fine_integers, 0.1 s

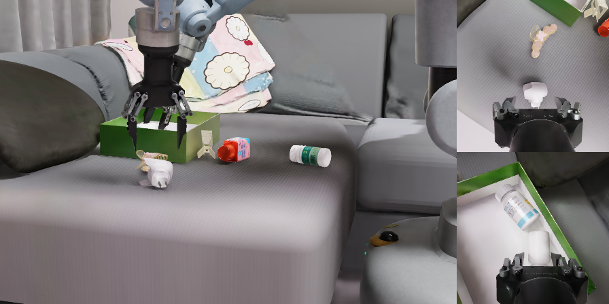R 710 -122 42, 30 22 -93, 87 -47 17, 54. L 536 267 79, 10 -15 -98, -83 -56 0, 78. Camera 105 1296 297, 27 -94 -20, -96 -28 0
71014,-12226,4193,-26020,-15987,-5876,5354,53588,26704,7911,26956,-14269,2406,7796

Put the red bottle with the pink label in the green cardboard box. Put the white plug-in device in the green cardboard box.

70036,-12794,7458,-25899,-16051,-5908,5462,53565,26768,7928,26976,-14248,2402,7830
